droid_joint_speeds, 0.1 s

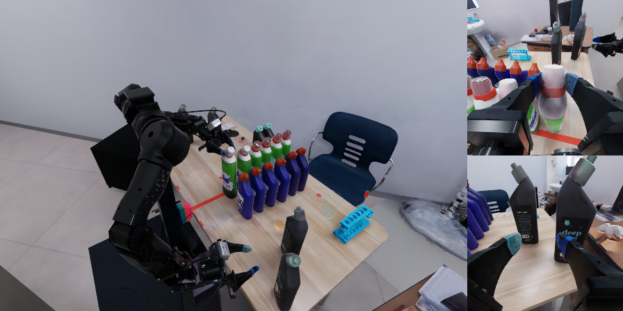R joints -51 35 0 69 50 5 67, 117 -383 153, 95 -31 -1, -31 -95 0, 51. L joints -25 -43 49 104 -38 -33 7, 258 -43 268, 20 -96 -21, -98 -18 -10, 33. Camera -120 -639 784, 44 66 -60, 83 -55 0

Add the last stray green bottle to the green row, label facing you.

[0.00, 0.00, 0.00, 0.00, 0.00, 0.00, 0.00, 0.45, -0.32, -0.11, 0.41, -0.30, 0.03, 0.04, -0.39, 1.00]
